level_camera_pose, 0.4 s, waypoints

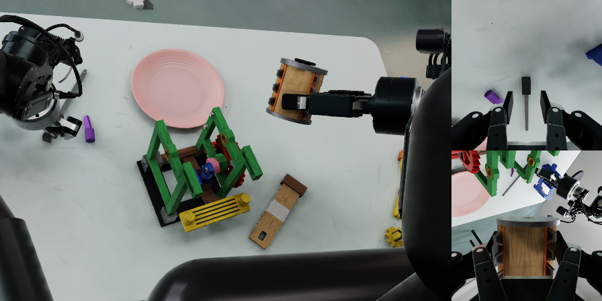R 252 546 393, -79 55 28, -60 -60 -52, 63. L -106 795 434, 4 97 24, -96 -3 28, 40. Camera 857, 23 85 47, 96 -27 0
R563637348421555528440440448063 L473699358504597524404497528040

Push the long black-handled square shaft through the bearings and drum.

R557640344419553525443419488045 L474699358504597524404497528039
